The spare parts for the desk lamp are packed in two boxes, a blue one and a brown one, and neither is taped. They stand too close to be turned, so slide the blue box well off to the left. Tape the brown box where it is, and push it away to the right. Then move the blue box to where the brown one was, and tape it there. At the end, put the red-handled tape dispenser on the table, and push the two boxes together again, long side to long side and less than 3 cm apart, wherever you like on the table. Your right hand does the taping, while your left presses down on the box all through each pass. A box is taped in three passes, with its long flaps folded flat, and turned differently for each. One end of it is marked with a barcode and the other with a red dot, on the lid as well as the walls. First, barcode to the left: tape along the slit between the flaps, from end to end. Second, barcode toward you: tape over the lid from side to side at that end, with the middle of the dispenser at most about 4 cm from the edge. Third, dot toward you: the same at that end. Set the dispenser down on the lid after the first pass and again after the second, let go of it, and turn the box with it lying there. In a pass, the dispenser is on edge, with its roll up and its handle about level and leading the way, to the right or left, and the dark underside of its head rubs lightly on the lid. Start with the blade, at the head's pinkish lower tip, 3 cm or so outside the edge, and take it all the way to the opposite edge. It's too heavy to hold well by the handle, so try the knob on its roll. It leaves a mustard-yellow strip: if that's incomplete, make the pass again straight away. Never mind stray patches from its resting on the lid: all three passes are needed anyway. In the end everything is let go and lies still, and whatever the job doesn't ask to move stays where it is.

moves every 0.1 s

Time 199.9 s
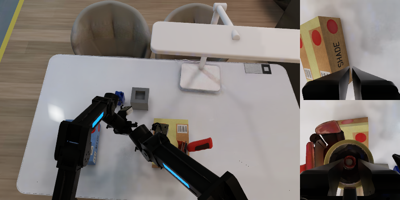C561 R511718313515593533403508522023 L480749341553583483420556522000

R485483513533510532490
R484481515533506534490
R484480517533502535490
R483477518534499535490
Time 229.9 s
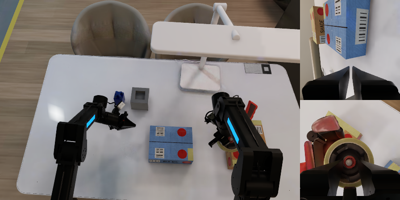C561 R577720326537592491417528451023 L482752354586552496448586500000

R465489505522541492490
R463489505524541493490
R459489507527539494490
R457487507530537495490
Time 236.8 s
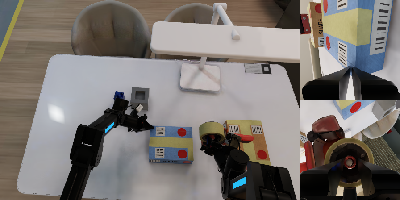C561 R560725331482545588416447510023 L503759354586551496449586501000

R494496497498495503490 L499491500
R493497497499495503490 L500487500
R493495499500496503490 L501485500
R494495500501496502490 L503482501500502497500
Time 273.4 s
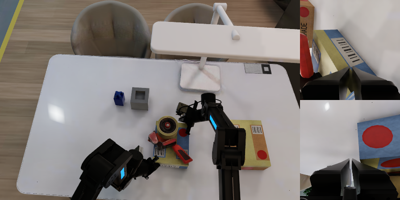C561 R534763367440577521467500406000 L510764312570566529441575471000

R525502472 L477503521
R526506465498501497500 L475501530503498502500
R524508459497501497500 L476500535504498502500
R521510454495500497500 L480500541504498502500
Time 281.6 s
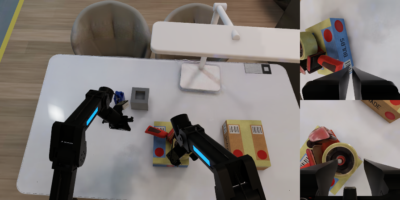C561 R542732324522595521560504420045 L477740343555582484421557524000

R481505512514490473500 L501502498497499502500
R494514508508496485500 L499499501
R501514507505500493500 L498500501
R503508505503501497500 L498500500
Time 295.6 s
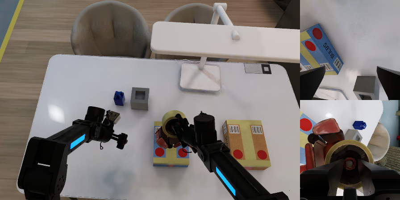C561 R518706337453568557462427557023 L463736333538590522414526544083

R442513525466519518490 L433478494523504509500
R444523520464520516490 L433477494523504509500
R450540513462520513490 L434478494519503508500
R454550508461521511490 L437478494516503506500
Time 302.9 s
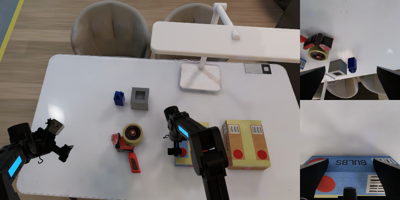C561 R528765338499600500503500600083 L415720325530583548415500552083

R547501500500498499500
R543501500
R539501499
R527501499
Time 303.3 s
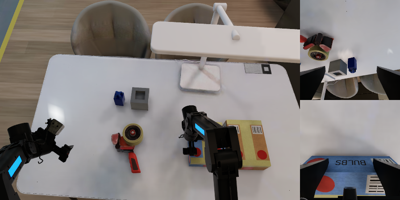C561 R543765339499600499502501600083 L415720325530583548415500552083

R518501499
R509501499
R503500500
R496500500
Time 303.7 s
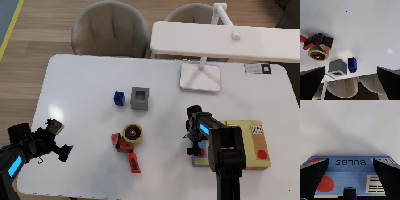C561 R546765339499600499502501600083 L415720325530583548415500552083

R491500501
R490492501
R490484500
R492468497
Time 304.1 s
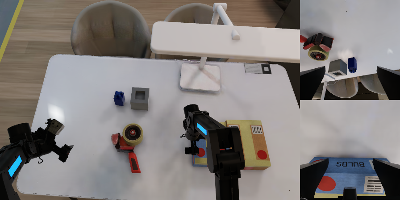C561 R543761339500600500501500600083 L415720325530583548415500552083

R492456494
R493452488
R495454482
R498466483
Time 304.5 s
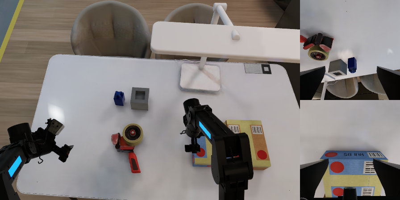C561 R541743335499600501501499600083 L415720325530583548415500552083

R499476487
R500490492
R499497496
R499501498
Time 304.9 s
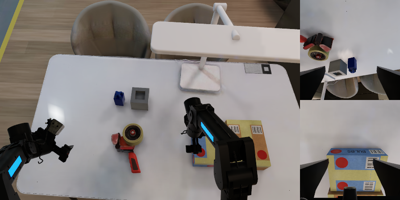C561 R541738333500600500501500600083 L415720325530583548415500552083

R499501498
hold
hold
hold
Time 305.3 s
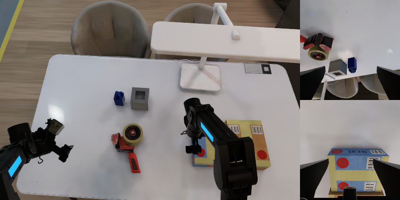C561 R541738332500600499501501600083 L415720325530583548415500552083

hold
hold
hold
hold
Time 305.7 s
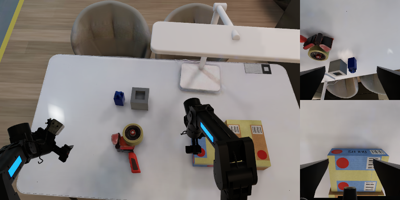C561 R541738332500600500501500600083 L415720325530583548415500552083

hold
hold
hold
hold
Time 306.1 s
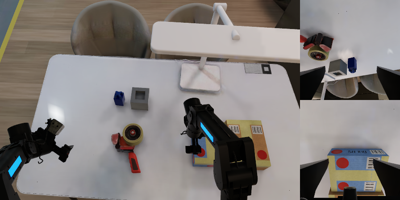C561 R541738332500600500501500600083 L415720325530583548415500552083

hold
hold
hold
hold
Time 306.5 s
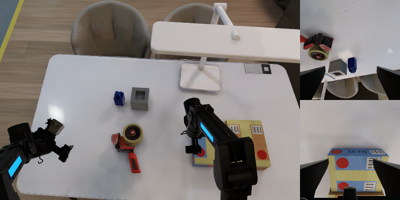C561 R541738332500600500501500600083 L415720325530583548415500552083

done
